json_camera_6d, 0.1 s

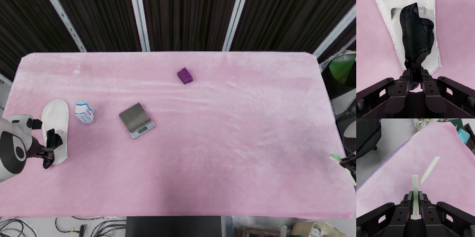R 551 143 732, 0 38 93, -64 71 -29, 9. L -479 135 817, 1 39 92, 100 -3 0, 13. Camera 861, 0 -38 -93
{"right": {"position": [0.551, 0.143, 0.732], "rotation": [0.765, 0.596, -0.244, -0.644, 0.709, -0.286], "gripper": 0.009}, "left": {"position": [-0.479, 0.135, 0.817], "rotation": [-0.031, -0.920, 0.390, 0.999, -0.034, -0.001], "gripper": 0.013}}

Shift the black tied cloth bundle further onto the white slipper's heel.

{"right": {"position": [0.551, 0.143, 0.732], "rotation": [0.764, 0.597, -0.244, -0.645, 0.708, -0.287], "gripper": 0.000}, "left": {"position": [-0.482, 0.134, 0.823], "rotation": [-0.023, -0.924, 0.382, 1.000, -0.021, 0.009], "gripper": 0.047}}
